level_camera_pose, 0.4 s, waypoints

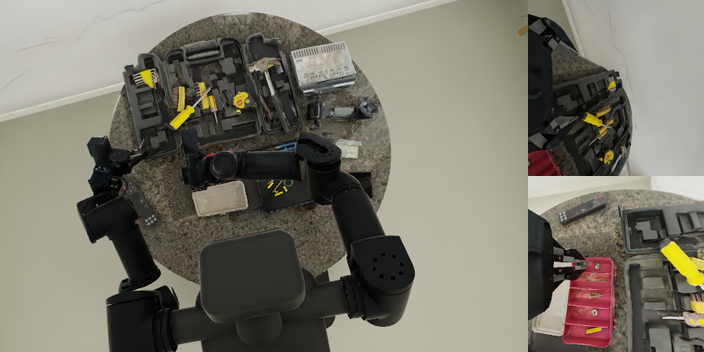R -219 1205 77, -21 98 -4, 96 21 19, 8. L -407 1126 196, 9 59 80, 99 -2 -10, 107. Camera 1270, 0 100 7, 100 0 0
R445801269479598496596521519008 L398781299509559580599498490107

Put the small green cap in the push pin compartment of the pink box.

R445801269479598496596521519023
